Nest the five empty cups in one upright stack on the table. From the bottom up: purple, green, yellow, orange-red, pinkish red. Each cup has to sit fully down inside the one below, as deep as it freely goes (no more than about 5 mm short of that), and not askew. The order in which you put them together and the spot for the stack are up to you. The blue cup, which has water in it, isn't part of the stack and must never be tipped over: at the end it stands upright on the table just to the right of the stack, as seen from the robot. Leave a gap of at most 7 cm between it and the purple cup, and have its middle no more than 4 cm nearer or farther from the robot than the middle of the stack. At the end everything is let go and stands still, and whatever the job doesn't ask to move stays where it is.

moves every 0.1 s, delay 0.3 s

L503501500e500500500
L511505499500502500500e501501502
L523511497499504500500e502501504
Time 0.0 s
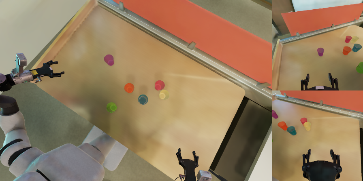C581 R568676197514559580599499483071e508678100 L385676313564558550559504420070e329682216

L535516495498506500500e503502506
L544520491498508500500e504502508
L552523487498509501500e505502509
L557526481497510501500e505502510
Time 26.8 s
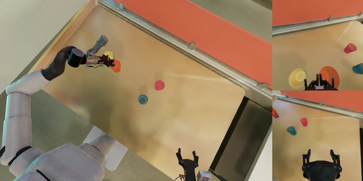C581 R568676197514559580599499483071e508678100 L458696336557576530559487421002e356650272

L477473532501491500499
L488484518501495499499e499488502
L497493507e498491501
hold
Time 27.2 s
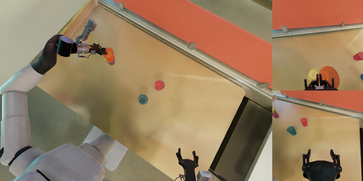C581 R568676197514559580599499483071e508678100 L447686350551577539571488431002e355645272

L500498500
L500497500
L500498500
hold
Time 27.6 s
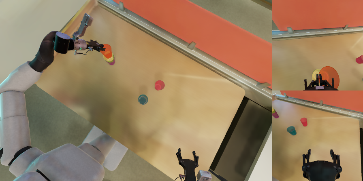C581 R568676197514559580599499483071e508678100 L445684353550576541573488433002e355642273

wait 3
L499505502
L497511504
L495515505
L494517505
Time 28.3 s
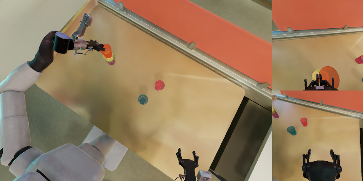C581 R568676197514559580599499483071e508678100 L445683353551576541573488433002e355642273

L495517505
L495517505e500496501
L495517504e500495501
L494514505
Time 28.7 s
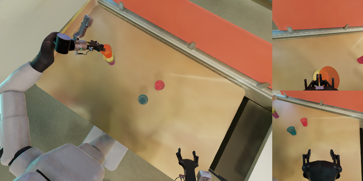C581 R568676197514559580599499483071e508678100 L444688355551575541573488432002e355643273

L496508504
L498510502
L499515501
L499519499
